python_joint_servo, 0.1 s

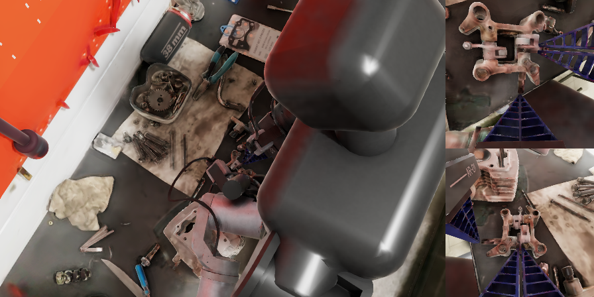R joints -38 -56 101 -129 25 40 -28, 151 -9 49, 30 68 -67, 92 -39 0, 6. L joints -11 43 -60 -134 31 76 37, 94 44 38, -3 -38 -92, -32 -87 37, 0. Camera 99 222 1154, 10 -20 -97, -88 -47 1
right.servo_j([-0.656, -0.971, 1.760, -2.255, 0.431, 0.693, -0.497])
right.gripper.move(0.006)
left.servo_j([-0.196, 0.759, -1.041, -2.347, 0.536, 1.329, 0.647])
left.gripper.move(0.000)

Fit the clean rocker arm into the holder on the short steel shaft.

right.servo_j([-0.651, -0.967, 1.758, -2.244, 0.433, 0.687, -0.496])
right.gripper.move(0.000)
left.servo_j([-0.194, 0.759, -1.041, -2.347, 0.536, 1.328, 0.649])
